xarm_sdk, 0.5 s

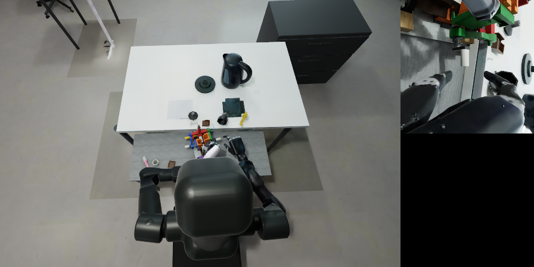R 443 -117 44, 59 51 -62, 65 15 74, 42, tips -1 94 169, -4 157 182, -10 98 117, -31 99 119, -48 100 120. L 422 -30 85, 94 21 -27, 20 -98 -3, 13, tips -6 115 156, -7 156 166, 8 110 110, 33 113 109, 41 114 111. Camera 40 24 1092, 40 1 -92, -2 -100 -2
right.set_servo_cartesian([442.6, -117.0, 43.5, 130.1, -14.3, 119.3])
right.set_gripper_position(400)
right.move_thumb(-1.4, 93.7, 168.6)
right.move_index(-3.7, 156.9, 182.0)
right.move_middle(-9.6, 97.7, 117.0)
right.move_ring(-30.6, 98.9, 118.9)
right.move_little(-47.8, 100.4, 120.4)
left.set_servo_cartesian([421.5, -30.2, 84.7, -172.7, -74.3, 4.7])
left.set_gripper_position(124)
left.move_thumb(-6.4, 115.4, 156.5)
left.move_index(-6.6, 156.3, 165.7)
left.move_middle(7.8, 109.5, 109.6)
left.move_ring(32.7, 112.7, 109.3)
left.move_little(41.3, 114.3, 110.9)

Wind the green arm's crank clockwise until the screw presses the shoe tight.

right.set_servo_cartesian([442.6, -117.1, 43.5, 130.0, -14.3, 119.3])
right.set_gripper_position(378)
right.move_thumb(-1.5, 93.5, 168.7)
right.move_index(-3.8, 157.2, 182.0)
left.set_servo_cartesian([419.9, -25.9, 79.3, -174.1, -73.9, 5.6])
left.set_gripper_position(0)
left.move_thumb(-6.4, 114.6, 156.7)
left.move_index(-6.6, 156.0, 165.6)
